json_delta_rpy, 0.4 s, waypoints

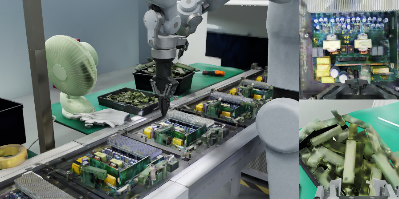R 621 -251 163, 53 -41 -74, -50 -86 12, 50. L 357 153 79, -1 -3 -100, -100 2 1, 6. Camera -253 948 449, 61 -73 -31, -76 -64 0

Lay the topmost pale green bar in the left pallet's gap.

{"right": {"position": {"x": 11.9, "y": 9.2, "z": -4.1}, "rotation": {"roll": -0.7, "pitch": 0.0, "yaw": -3.2}, "grip": 0.44}, "left": {"position": {"x": 50.3, "y": 23.1, "z": 62.9}, "rotation": {"roll": -11.5, "pitch": 0.1, "yaw": -6.7}, "grip": 0.33}}
